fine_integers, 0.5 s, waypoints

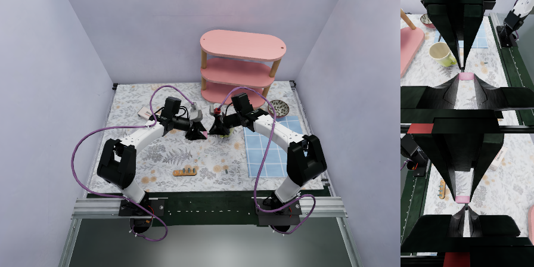R 302 -11 162, -1 89 -45, 100 0 -2, 7. L 293 18 162, -6 -94 -33, -100 4 4, 36. Camera -177 29 949, 51 1 -86, 0 -100 -1
30189,-1099,16171,-15472,-15282,-9378,657,29280,1844,16190,14271,-14436,9680,3608

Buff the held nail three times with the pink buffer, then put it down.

30056,-1247,16000,-15571,-15271,-9215,236,29724,5913,14080,15052,-14127,10475,2598
